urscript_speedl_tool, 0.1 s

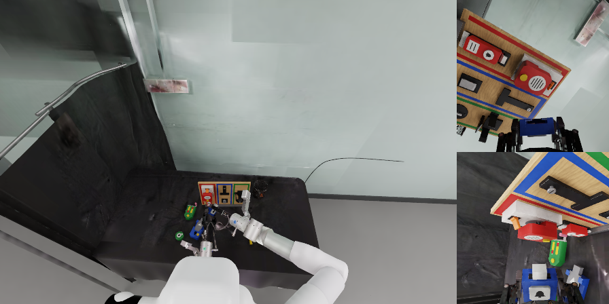R -59 988 515, -68 40 61, 55 83 7, 46. L -83 1004 492, 7 -14 99, -54 -84 -8, 57. Camera 1186, 1 74 68, 100 -1 0

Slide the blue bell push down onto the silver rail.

speedl(in_tool([0.000, 0.000, 0.000, 0.00, 0.00, 0.00]), a=5) # right
rq_move(140) # right
speedl(in_tool([0.001, -0.003, -0.044, 0.00, 0.00, 0.00]), a=5) # left
rq_move(45) # left
